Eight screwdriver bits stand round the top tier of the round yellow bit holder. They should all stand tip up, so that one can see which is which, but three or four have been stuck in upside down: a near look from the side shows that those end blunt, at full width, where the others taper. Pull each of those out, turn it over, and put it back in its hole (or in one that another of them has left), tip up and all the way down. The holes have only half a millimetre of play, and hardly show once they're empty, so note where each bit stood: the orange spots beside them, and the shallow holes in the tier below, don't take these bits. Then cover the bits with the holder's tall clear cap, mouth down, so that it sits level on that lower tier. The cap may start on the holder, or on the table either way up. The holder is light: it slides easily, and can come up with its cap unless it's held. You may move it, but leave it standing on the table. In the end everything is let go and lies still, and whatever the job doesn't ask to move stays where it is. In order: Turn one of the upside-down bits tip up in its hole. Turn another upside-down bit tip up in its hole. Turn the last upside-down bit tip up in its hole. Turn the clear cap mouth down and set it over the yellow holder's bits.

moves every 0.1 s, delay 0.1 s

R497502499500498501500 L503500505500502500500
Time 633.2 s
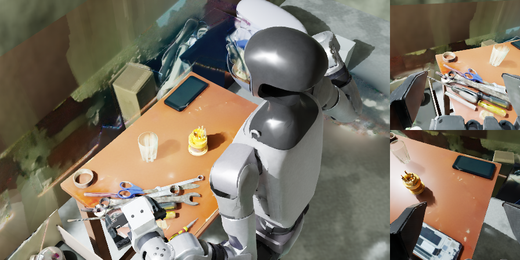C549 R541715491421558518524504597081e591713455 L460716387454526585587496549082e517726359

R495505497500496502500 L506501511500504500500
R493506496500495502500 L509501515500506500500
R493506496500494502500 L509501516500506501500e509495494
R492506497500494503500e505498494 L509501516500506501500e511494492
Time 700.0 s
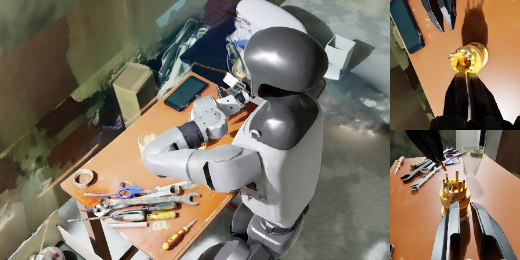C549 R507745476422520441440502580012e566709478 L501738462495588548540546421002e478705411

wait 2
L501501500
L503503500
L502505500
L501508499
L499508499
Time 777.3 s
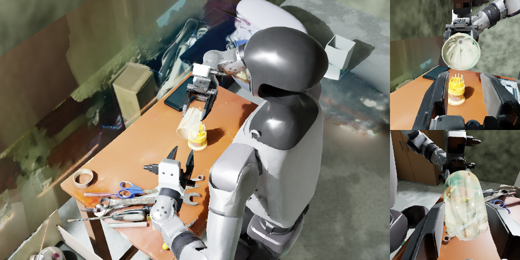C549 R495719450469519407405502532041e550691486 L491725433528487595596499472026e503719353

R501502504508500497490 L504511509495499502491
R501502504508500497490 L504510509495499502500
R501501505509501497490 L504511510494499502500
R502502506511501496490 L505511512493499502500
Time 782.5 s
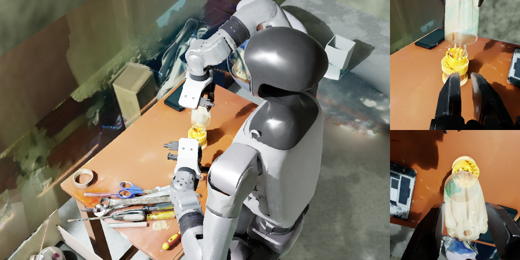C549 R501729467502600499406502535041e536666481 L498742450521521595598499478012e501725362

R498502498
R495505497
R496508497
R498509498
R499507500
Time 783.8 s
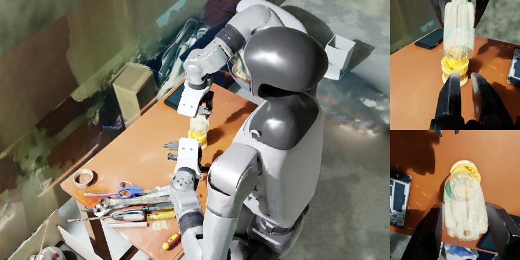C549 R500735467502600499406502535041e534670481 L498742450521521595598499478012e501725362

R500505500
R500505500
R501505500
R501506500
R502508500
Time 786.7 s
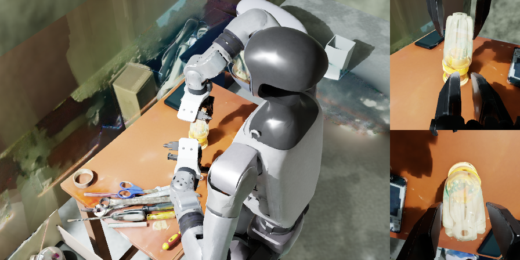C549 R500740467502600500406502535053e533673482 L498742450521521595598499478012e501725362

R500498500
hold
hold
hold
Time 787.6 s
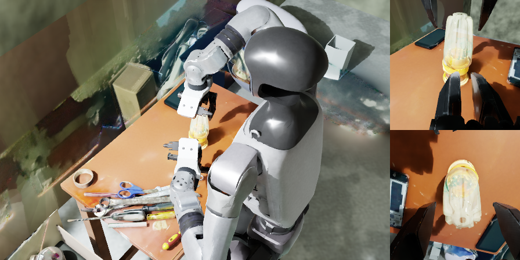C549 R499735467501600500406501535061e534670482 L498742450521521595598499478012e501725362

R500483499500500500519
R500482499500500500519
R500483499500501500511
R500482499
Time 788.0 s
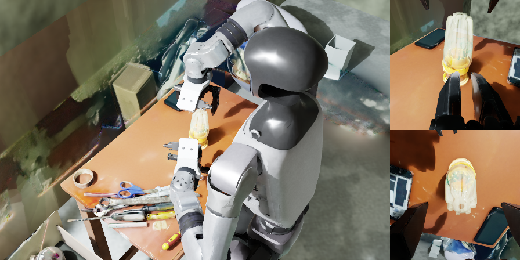C549 R499730467501600500406501534078e535667481 L498742450521521595598499478012e501725362

R500483499
R500483499
R500489499
R500495499
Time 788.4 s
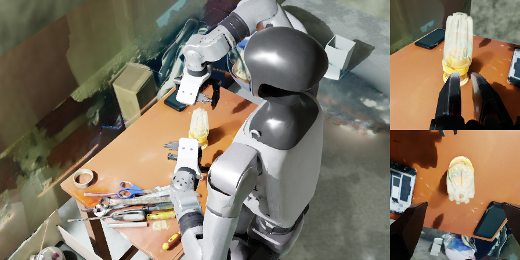C549 R499724467502600501406501535080e536663480 L498742450521521595598499478012e501725362

hold
hold
hold
hold
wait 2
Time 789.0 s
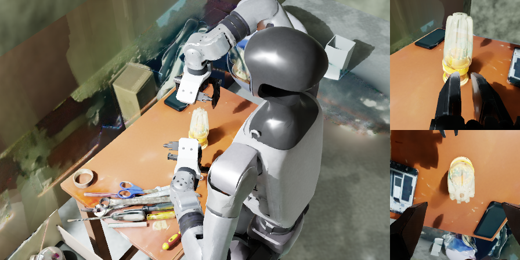C549 R499723467502600500406502535080e537663480 L498742450521521595598499478012e501725362

hold
hold
hold
hold
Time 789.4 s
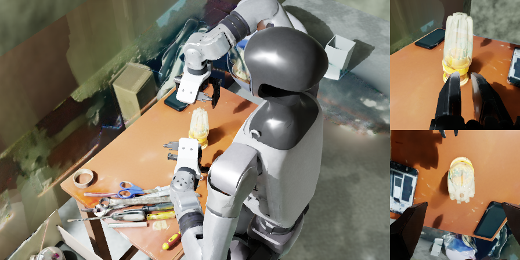C549 R499723467502600500406501535080e537662480 L498742450521521595598499478012e501725362

hold
hold
hold
hold
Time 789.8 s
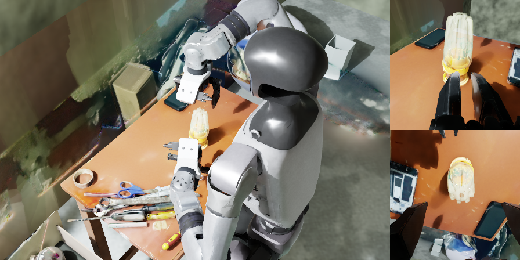C549 R499723467502600500406501535080e537662480 L498742450521521595598499478012e501725362

hold
hold
hold
hold
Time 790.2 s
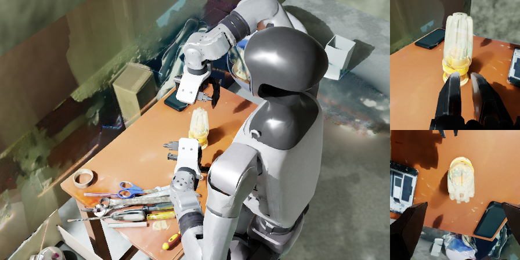C549 R499723467502600500406501535080e537662480 L498742450521521595598499478012e501725362

done
